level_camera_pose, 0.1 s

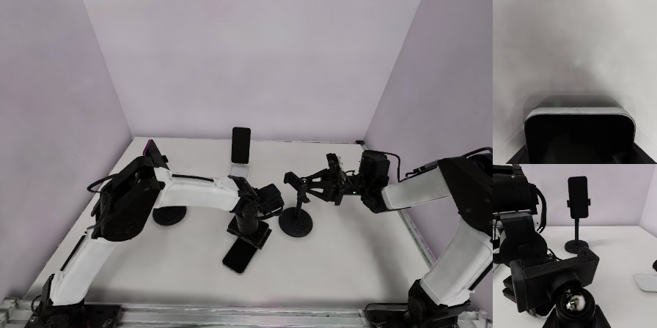R 180 491 476, -100 6 6, 6 -1 100, 26. L 23 658 404, 9 98 16, 86 0 -52, 71. Camera 672, 1 66 75, 100 -2 0
R545623369400506506506499600026 L506664351509598516586500448071

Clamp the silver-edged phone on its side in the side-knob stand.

R545623369400506506506499600000 L506661351509598516586500449031
